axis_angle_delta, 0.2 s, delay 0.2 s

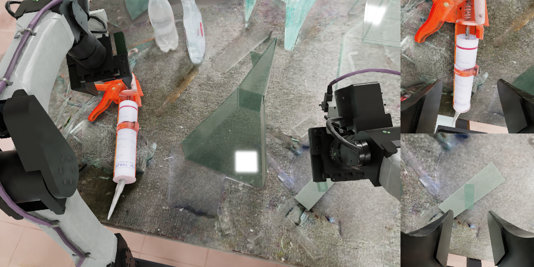R 273 -147 77, 38 10 -92, 24 -97 -1, 48. L 371 342 150, 33 9 -94, 35 -94 3, 75. Camera 0 3 709, 44 18 -88, 20 -97 -10

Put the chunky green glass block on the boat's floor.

right position: 0.3 0.0 -1.0; rotation: -0.37 -0.79 -0.48 0.9
left position: -0.7 -0.1 0.5; rotation: -0.28 0.96 -0.03 1.1; gripper: 7.6
